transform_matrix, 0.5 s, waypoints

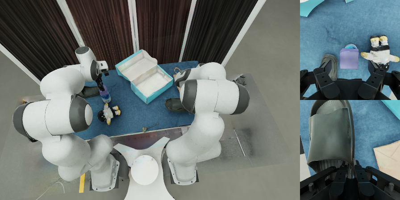R 412 -340 91, -7 15 -99, 99 -14 -9, 8. L 492 256 208, 1 -3 -100, -96 -30 0, 78. Camera -137 -40 1133, 47 -3 -88, -7 -100 -1
right matrix: 0.147 0.987 -0.072 0.412 0.980 -0.135 0.149 -0.340 0.138 -0.092 -0.986 0.091; gripper: 0.008
left matrix: 0.295 -0.955 0.009 0.492 -0.955 -0.295 -0.029 0.256 0.030 0.000 -1.000 0.208; gripper: 0.078

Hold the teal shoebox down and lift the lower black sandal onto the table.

right matrix: 0.149 0.987 -0.064 0.418 0.979 -0.138 0.150 -0.338 0.139 -0.085 -0.987 0.092; gripper: 0.000
left matrix: 0.292 -0.956 -0.001 0.492 -0.956 -0.292 -0.010 0.261 0.010 0.003 -1.000 0.207; gripper: 0.077
